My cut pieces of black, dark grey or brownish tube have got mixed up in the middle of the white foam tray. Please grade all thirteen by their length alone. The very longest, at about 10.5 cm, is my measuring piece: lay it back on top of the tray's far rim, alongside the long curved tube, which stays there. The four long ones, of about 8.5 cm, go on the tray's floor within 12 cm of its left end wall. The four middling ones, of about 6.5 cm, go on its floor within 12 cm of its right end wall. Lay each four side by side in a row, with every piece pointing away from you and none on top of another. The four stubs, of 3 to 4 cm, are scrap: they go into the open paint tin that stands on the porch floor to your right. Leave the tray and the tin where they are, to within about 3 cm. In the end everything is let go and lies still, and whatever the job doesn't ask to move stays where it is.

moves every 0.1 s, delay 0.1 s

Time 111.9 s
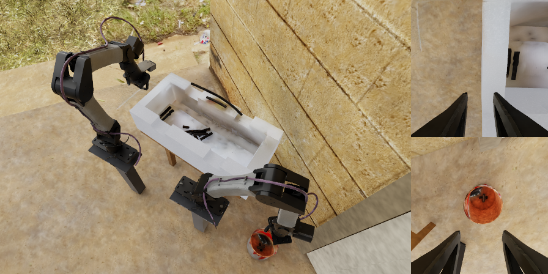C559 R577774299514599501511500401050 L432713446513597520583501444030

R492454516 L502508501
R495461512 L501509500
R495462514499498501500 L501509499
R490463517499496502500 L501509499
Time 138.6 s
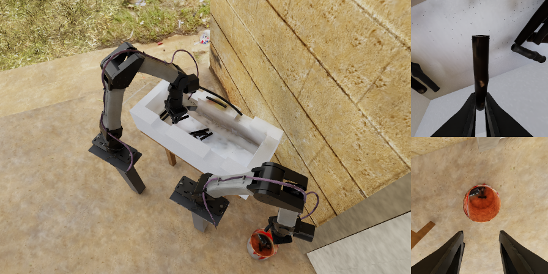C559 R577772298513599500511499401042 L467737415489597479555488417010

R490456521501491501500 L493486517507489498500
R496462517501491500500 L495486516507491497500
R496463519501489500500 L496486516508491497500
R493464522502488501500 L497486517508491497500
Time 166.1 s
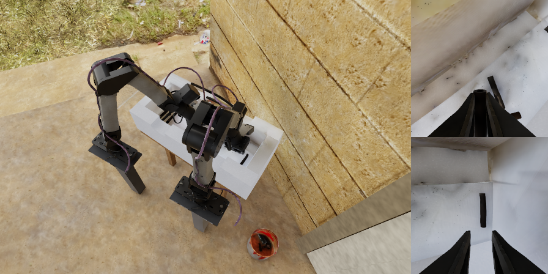C559 R539735375532595494577470444025 L500735413560580508528489405012

R467488510504511506500 L468494523500478507500
R464488521507511505500 L463493527500475507500
R464490526509512505500 L463492530501474506500
R464495525509513505500 L463493531502474506500
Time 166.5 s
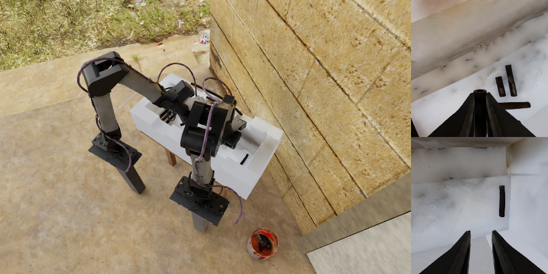C559 R529732380527596496575477438025 L490734419551584518547491412012

R464498524508514505500 L462496530502474506500
R464500525508514505500 L461498530502474506500
R464500526508514505500 L461499530502474506500
R467500526508514504500 L467502527502477505500
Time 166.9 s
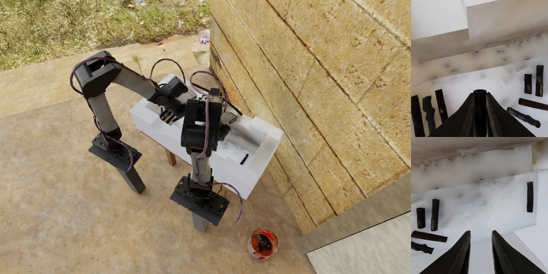C559 R517731389522597503570486430025 L478734427539587530567495426012

R471501524508513504500 L474505522502481504500
R477502520507512503500 L481505516502486503500
R482504516506510503500 L488506511502490502500
R486505514505508502500 L494506508502494501500
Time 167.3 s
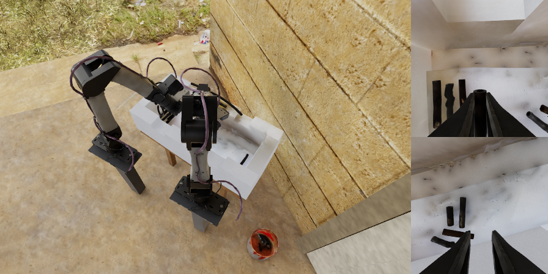C559 R508732396519598507564493424025 L470736432529589536579498439012

R488506512505506501500 L497506507502496501500
R490505511504505501500 L500504507502497500500
R491503510504504501500 L501502508503497499500
R493502508503503500500 L501501508503497499500
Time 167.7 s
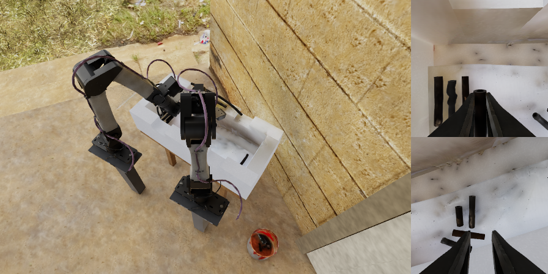C559 R504734398518598508561495421025 L469738432527589536580499441012

R495503506503502500500 L501500508503497499500
R496505505 L502499508502497499500
R498508503 L502499507502498499500
R498507501 L502499507502498499500
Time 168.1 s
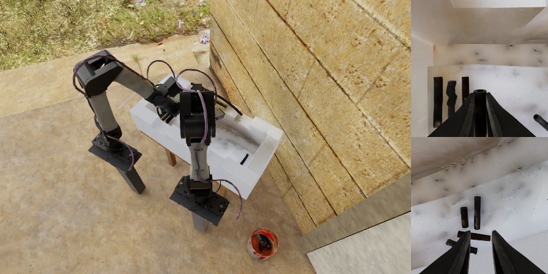C559 R503735400518598510559498420025 L469739432527589536581499441012

R498506499 L501499507502498499500
R498504497 L502498505
R499504496 L502498504
R499504495 L502498502
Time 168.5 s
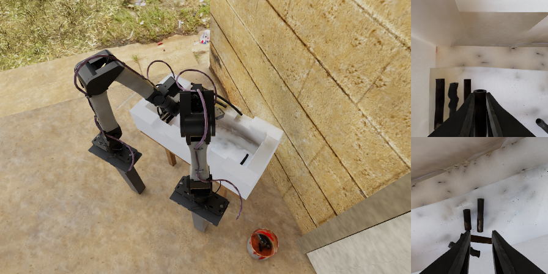C559 R503736402518598512559499419025 L469739434527589538582500443012

R499504495 L502499501
R499503494 L502498501
R499503496 L502499501
R500501497 L502499501
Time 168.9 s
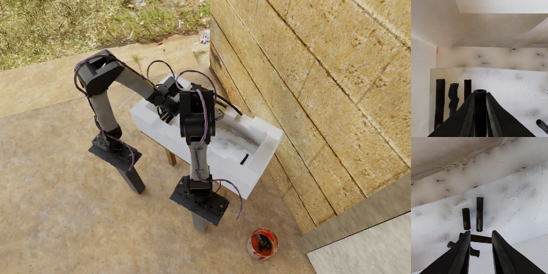C559 R503737401518598511559498419025 L469739434527588538582500443012

L502499501
L501498501
hold
hold
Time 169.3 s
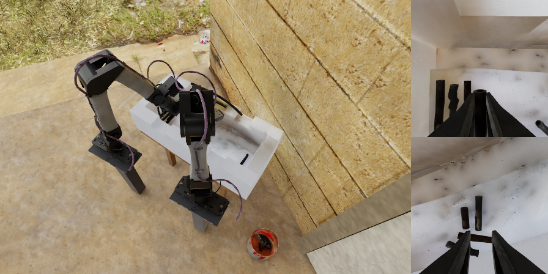C559 R503737400518598511559498419025 L469739434527588538582500443012

hold
R502506501500501500500 L500502500
R502512502 L500505500
R502520504500502499500 L501511501
R503523504 L500517501
R503517505 L499515500
R502514506 L499515500
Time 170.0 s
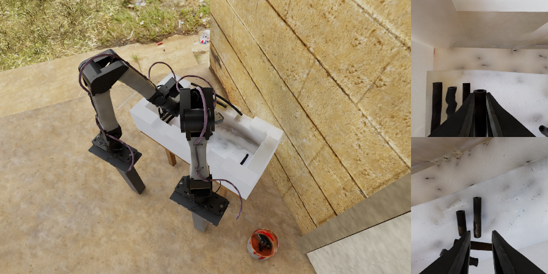C559 R503743400518598508558496419025 L470742435527588538582500443012

R502512506503502500500 L498515499500501501500
R502511505 L496516497
R502511503 L495515496
R502510503 L495513496
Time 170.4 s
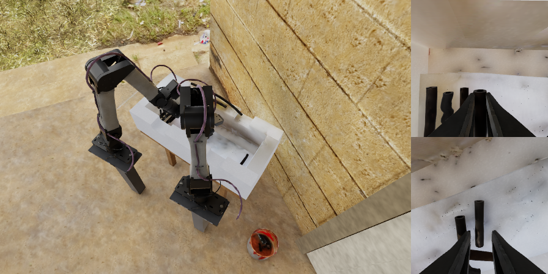C559 R503747401518598510557498418025 L471745436527588539582500443012

R502510503 L495513496
R502507502 L494511495
R502507503 L494511495
R502507502 L494512495
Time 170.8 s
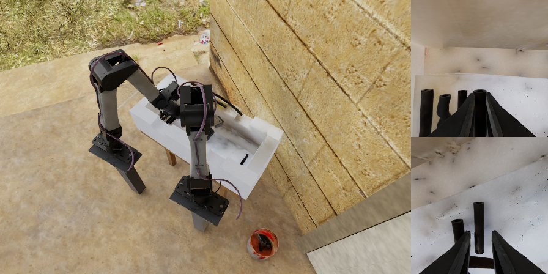C559 R503750401518598510557498418025 L471747436527588539582500443012

R502507501 L493512494
R502506500 L492511494
R502504501 L493508495
R502503501 L494507495
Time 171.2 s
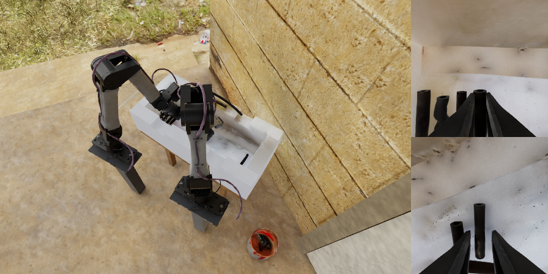C559 R503751401518598510557498418025 L471749436527588539582500443012

R502503501500500499495 L493507494
R502503501500500500495 L493507494
R502503501500500500495 L494506495
R503503500499500499495 L496504497
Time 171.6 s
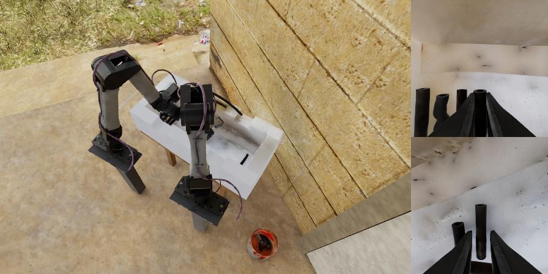C559 R503751401518598511557499418021 L470750435527588539582500443012

R502502499499500499495 L498501499
R502502499499500499495
R502502499499500499495
R502502498499500499495
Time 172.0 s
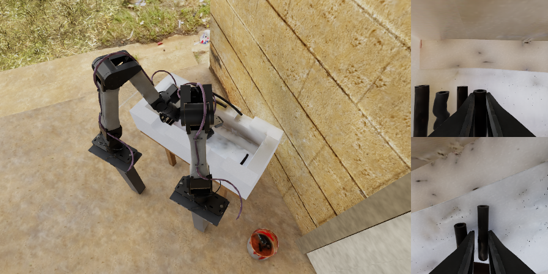C559 R502751402518598512557500418014 L469750435526589538582500443012

R502502498498500499495
R503502497498501499495
R502502497498500500495
R502502497498500500495
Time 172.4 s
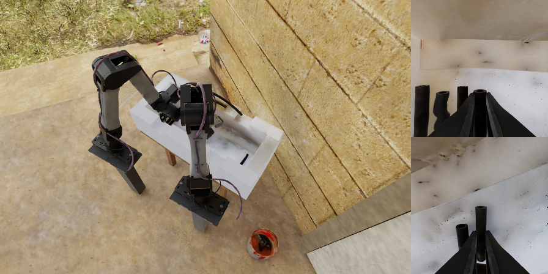C559 R503751402518598513557500418009 L469750435526589538582501442012

R501502497498500500495
R501502496498500500508 L501500500500500499514
R501502497 L501500500500500499508
R501502496
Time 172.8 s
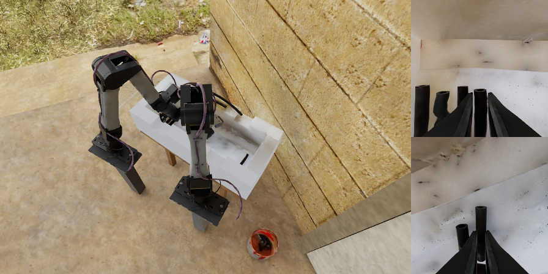C559 R503751403518598513557500418008 L469750435526589538582501443020

R501502496
R501502497
R501502497
R501502497
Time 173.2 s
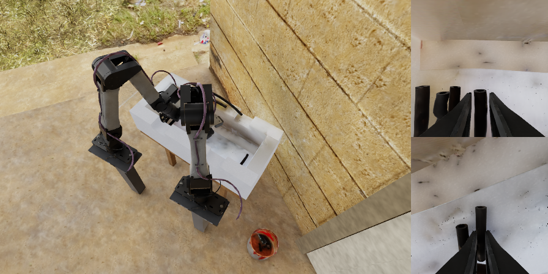C559 R503751403518598513557500418009 L469750435527588538582500442021

R501502497
R501502497
R501502497
R501502497
R501502497
R501502497
R501502496
R501502497
R501496496 L500493500
R501490497 L500486500
R503474495498498499500 L499467500
R505458494497497499500 L501449501
R510453494499495499500 L500441501500500500540
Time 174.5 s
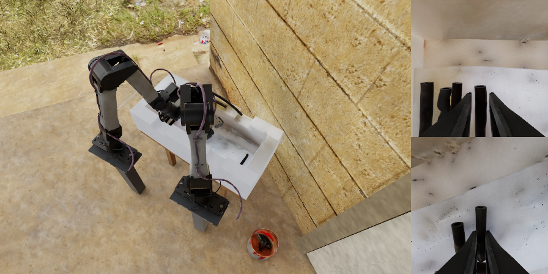C559 R503750400519598509557497418009 L469746434527589538582500442021

R515453497502493499500 L497444500499500501540
R518462492501492498500 L489453496497500504521
R513474492499493498500 L487472493496500506500
R513480489499492498500 L486471493496501506500
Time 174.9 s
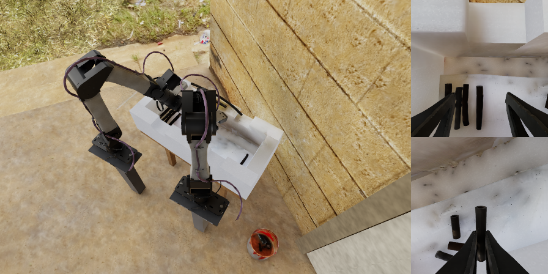C559 R507740399520598510560496420009 L470728436529587540582499443060

R515484487499492499500 L485466493496501505500
R519482486500492499500 L484455495498501503500
R515483491501493499500 L488459497
R514485491501491499500 L486461495498501502500
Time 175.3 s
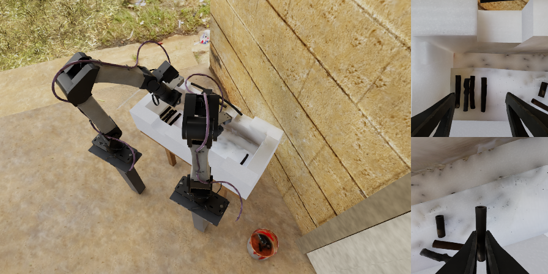C559 R513737394521598507563492423009 L466719435527588538583499444060

R516488489501491499500 L483463493497502504500
R520488486501491499500 L481457494497502503500
R524488485502490498500 L481451494498502502500
R525488485502488498500 L480451493498502502500
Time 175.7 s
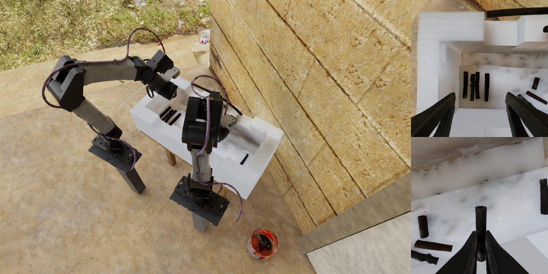C559 R519736389521598505567489427009 L462708435526589537583499444060

R519490490502489499500 L483463491498502503500
R522490490502488498500 L483466490498502503500
R525491489503486498500 L483467490497502503500
R527492486503486498500 L485467492498502502500
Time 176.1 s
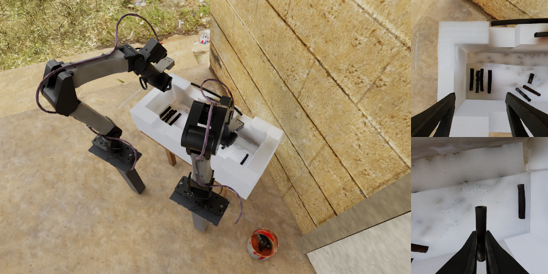C559 R527736382522597503572486432009 L458696435525590536583500444060

R525492489504487498500 L488470493
R520493496504486499500 L490477492
R515495500505488499500 L492483493
R512497503506489499500 L494485494
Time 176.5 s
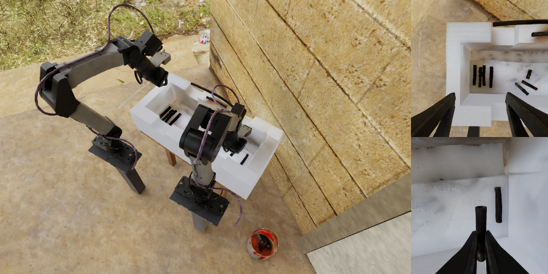C559 R535736375523597502576483438009 L455690434524591535583500444060

R508498504506491499500 L496486495
R507498506506493499500 L497486496
R507497507506494499500 L498485498
R505496508506495500500 L498485498
